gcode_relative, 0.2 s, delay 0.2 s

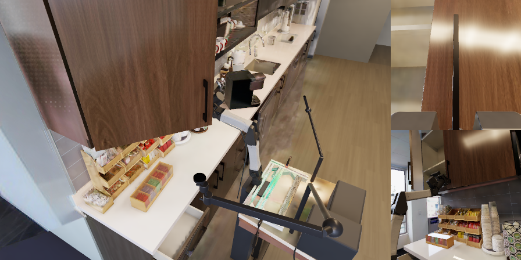R 517 48 680, 72 11 68, 14 -99 1, 7. Camera -288 1159 1369, 45 -67 -60, -83 -56 0

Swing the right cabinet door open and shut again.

G91 G1 X-24.6 Y-8.7 Z-0.6 A0.1 B0.3 C1.4 S0.0
